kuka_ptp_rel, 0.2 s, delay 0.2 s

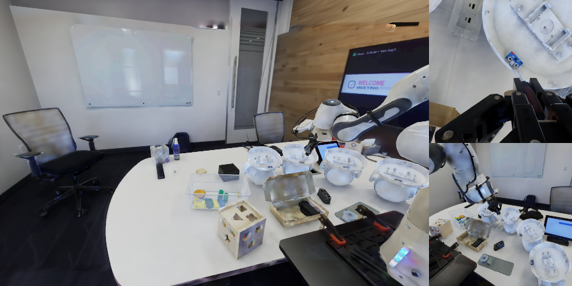R joints -82 46 63 -124 -89 144 -158, 591 -195 257, 36 -19 -91, 28 -91 30, 14. Camera -150 634 655, 89 -29 -35, -29 -96 3

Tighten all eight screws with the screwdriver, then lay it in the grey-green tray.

PTP_REL {A1 0.04, A2 -0.04, A3 -0.06, A4 0.00, A5 0.02, A6 0.05, A7 0.00}
GRIP(0.0)
